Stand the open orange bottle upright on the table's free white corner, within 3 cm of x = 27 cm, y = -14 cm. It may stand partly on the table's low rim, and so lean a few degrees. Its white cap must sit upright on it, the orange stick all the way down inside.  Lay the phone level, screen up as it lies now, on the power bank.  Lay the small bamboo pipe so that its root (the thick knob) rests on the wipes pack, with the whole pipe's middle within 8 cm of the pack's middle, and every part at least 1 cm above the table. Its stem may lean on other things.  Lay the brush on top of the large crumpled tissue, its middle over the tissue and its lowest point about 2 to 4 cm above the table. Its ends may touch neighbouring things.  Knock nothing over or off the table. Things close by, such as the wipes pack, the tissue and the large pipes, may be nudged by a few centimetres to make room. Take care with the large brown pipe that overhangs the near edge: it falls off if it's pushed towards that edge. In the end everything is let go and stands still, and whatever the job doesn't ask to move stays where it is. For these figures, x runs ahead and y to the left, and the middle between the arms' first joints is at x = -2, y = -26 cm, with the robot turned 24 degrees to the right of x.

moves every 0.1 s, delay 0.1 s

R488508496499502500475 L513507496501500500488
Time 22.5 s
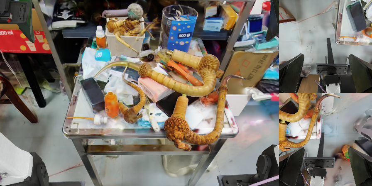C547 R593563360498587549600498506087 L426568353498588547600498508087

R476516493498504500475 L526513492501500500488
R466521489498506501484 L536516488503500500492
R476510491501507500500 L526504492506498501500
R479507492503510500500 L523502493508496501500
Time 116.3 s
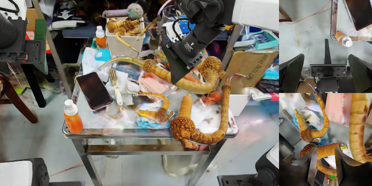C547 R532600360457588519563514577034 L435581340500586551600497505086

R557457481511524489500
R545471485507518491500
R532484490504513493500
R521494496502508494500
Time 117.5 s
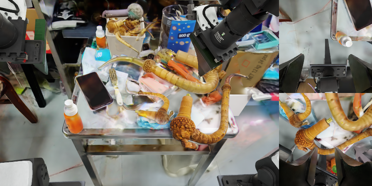C547 R547587354472588538579499561034 L435581340500586551600497505086

hold
hold
hold
hold
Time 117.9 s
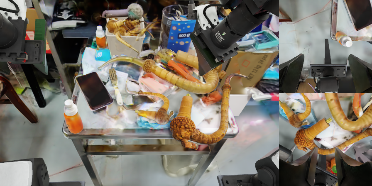C547 R547587354472588538579499561034 L435581340500586551600497505086

hold
hold
hold
hold
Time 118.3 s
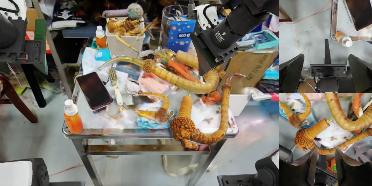C547 R547587354472588538579499561034 L435581340500586551600497505087

hold
hold
hold
hold
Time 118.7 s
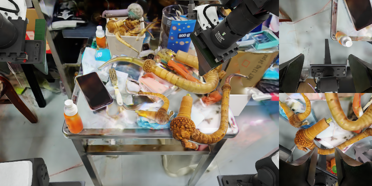C547 R547587354472588538579499561034 L435581340500586551600497505087

done
